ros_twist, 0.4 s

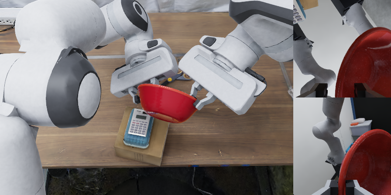R 341 -78 344, -58 66 -48, 81 52 -26, 9. L 399 38 277, -100 -6 -6, 2 -84 54, 34. Camera 25 43 876, 53 -1 -85, -3 -100 0

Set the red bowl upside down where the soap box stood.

right_twist: {linear: {x: 0.005, y: -0.002, z: -0.001}, angular: {x: -0.01, y: 0.01, z: 0.00}}
right_gripper: {position: 0.000}
left_twist: {linear: {x: 0.044, y: 0.005, z: 0.002}, angular: {x: 0.00, y: 0.00, z: 0.00}}
left_gripper: {position: 0.035}
